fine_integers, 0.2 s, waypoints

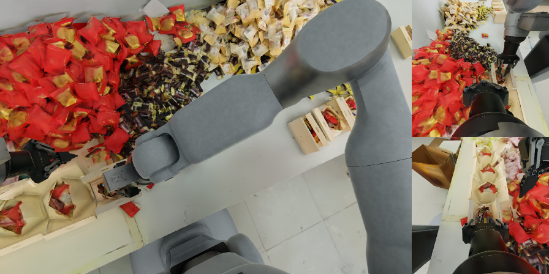R 310 145 54, -1 44 -90, 100 4 1, 30. L 414 200 131, 2 -53 -85, -100 -4 0, 0. Camera 265 38 801, 11 -25 -96, -37 -91 19
31047,14458,5391,-19254,-20052,-4542,3033,41434,20022,13113,19444,-18760,5529,0

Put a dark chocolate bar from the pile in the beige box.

31078,14382,5370,-19267,-20011,-4520,3681,41416,20010,13095,19448,-18759,5523,0
